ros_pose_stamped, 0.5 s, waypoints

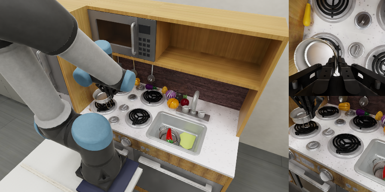R 315 161 93, 14 8 -99, 19 -98 -6, 6. Camera -283 -314 715, 69 33 -64, 43 -90 0
pose: {position: {x: 0.3151, y: 0.1609, z: 0.0927}, orientation: {x: -0.992, y: -0.092, z: -0.076, w: 0.035}}
gripper: {position: 0.0063}

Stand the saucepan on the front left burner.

pose: {position: {x: 0.3158, y: 0.1603, z: 0.0572}, orientation: {x: -0.992, y: -0.092, z: -0.078, w: 0.035}}
gripper: {position: 0.0264}
